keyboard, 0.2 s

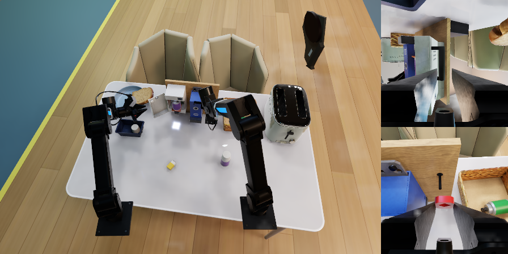R 90 895 713, 13 70 70, 98 1 -19, 28. L -279 980 746, 86 29 43, -45 0 90, 21. Camera 1101, -2 84 53, 100 3 0

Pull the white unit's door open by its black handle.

R> f1 w6 x28
